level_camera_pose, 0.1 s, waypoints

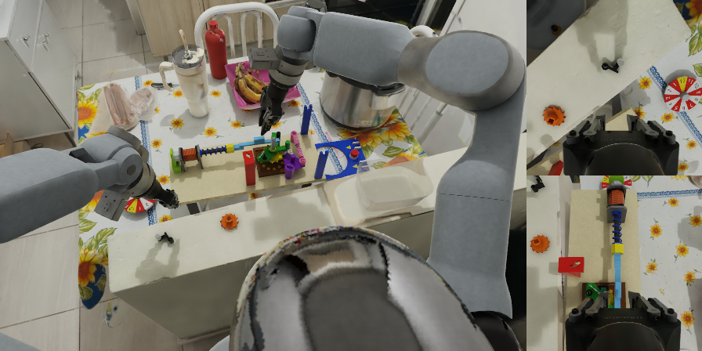R -5 727 601, -28 96 -4, -17 -1 98, 30. L -230 773 399, 10 97 22, -91 -1 42, 32. Camera 1019, 0 85 53, 100 0 0
R499682400472596496483499598030 L442693350510597522409499542032

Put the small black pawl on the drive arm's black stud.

R499682400472596496482499598030 L435696334506596526402501519032
